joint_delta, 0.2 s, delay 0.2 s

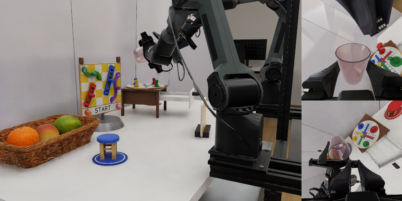R joints 20 79 -65 6 39 48, 357 -153 286, 57 33 -75, -30 -77 -57, 17. L joints -39 122 -74 13 -46 55, 439 -105 275, 66 -75 5, -29 -31 -91, 66. Camera -123 877 282, 48 -86 -18, -87 -49 0

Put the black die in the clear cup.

R541514446428474700495 L500500500500500500495
